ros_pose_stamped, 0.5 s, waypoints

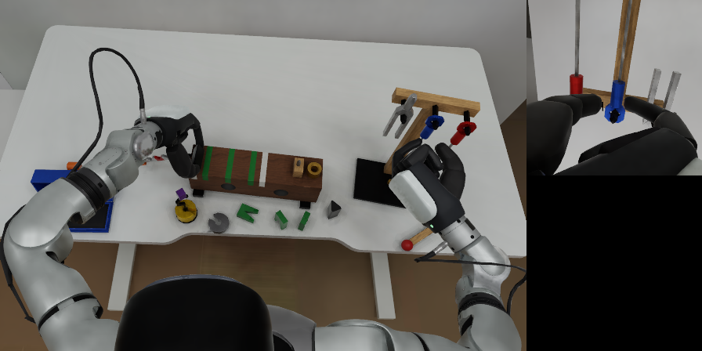R 347 -359 240, 94 -35 0, 35 93 -12, 24, tips -11 92 191, -11 131 193, -17 98 120, -37 101 116, -58 102 120. L 413 62 106, -7 -35 -94, 99 -15 -2, 43, tips -6 74 201, -5 132 205, 5 92 125, 26 97 121, 46 100 126. Camera -22 -13 868, 45 -7 -89, -5 -100 5
right_pose: {position: {x: 0.3471, y: -0.3591, z: 0.2397}, orientation: {x: 0.086, y: 0.701, z: -0.168, w: 0.688}}
right_gripper: {position: 0.0238}
right_thumb: {thumb_x: -0.0106, thumb_y: 0.0917, thumb_z: 0.1905}
right_index: {index_x: -0.0109, index_y: 0.1313, index_z: 0.1931}
right_middle: {middle_x: -0.0169, middle_y: 0.0979, middle_z: 0.1203}
right_ring: {ring_x: -0.0375, ring_y: 0.1010, ring_z: 0.1162}
right_little: {little_x: -0.0578, little_y: 0.1025, little_z: 0.1203}
left_pose: {position: {x: 0.4126, y: 0.0620, z: 0.1057}, orientation: {x: 0.746, y: 0.641, z: -0.142, w: 0.111}}
left_gripper: {position: 0.0429}
left_thumb: {thumb_x: -0.0056, thumb_y: 0.0736, thumb_z: 0.2009}
left_index: {index_x: -0.0045, index_y: 0.1318, index_z: 0.2048}
left_middle: {middle_x: 0.0052, middle_y: 0.0922, middle_z: 0.1246}
left_ring: {ring_x: 0.0255, ring_y: 0.0974, ring_z: 0.1214}
left_little: {little_x: 0.0456, little_y: 0.1005, little_z: 0.1258}

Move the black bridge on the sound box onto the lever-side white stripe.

right_pose: {position: {x: 0.3472, y: -0.3589, z: 0.2397}, orientation: {x: 0.085, y: 0.700, z: -0.167, w: 0.689}}
right_gripper: {position: 0.0264}
right_thumb: {thumb_x: -0.0106, thumb_y: 0.0925, thumb_z: 0.1902}
right_index: {index_x: -0.0109, index_y: 0.1312, index_z: 0.1931}
left_pose: {position: {x: 0.4148, y: 0.0621, z: 0.1002}, orientation: {x: 0.745, y: 0.643, z: -0.137, w: 0.113}}
left_gripper: {position: 0.0602}
left_thumb: {thumb_x: -0.0055, thumb_y: 0.0703, thumb_z: 0.2017}
left_index: {index_x: -0.0043, index_y: 0.1366, index_z: 0.2064}
